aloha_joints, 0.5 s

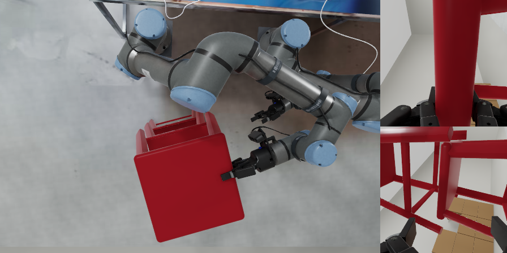R joints -206 -164 -117 -104 39 -79, -368 -260 -122, -46 85 27, 1 31 -95, 88. L joints 152 -127 -56 -181 40 -89, -518 15 400, -39 92 4, -1 4 -100, 38. Camera -291 192 1218, -9 -8 -99, 5 -100 7
[2.660, -2.218, -0.975, -3.156, 0.695, -1.548, 0.43, -3.589, -2.870, -2.042, -1.816, 0.685, -1.387, 1.00]

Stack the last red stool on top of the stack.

[2.661, -2.226, -1.043, -3.082, 0.694, -1.548, 0.00, -3.589, -2.870, -2.042, -1.816, 0.685, -1.387, 1.00]
